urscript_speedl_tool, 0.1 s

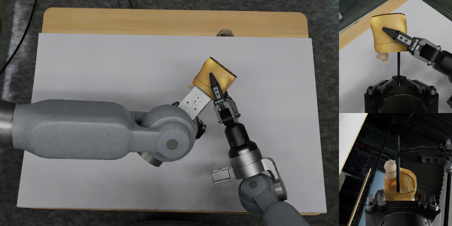R 106 928 376, -35 -20 91, -28 -91 -31, 66. L 57 968 292, 22 90 37, 75 9 -65, 4. Camera 1115, 0 96 30, 100 0 0

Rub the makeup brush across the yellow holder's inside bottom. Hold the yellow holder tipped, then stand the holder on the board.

speedl(in_tool([0.000, 0.000, 0.000, 0.00, 0.00, 0.00]), a=5) # right
rq_move(190) # right
speedl(in_tool([0.000, 0.017, 0.002, -0.03, -0.08, 0.04]), a=5) # left
rq_move(255) # left
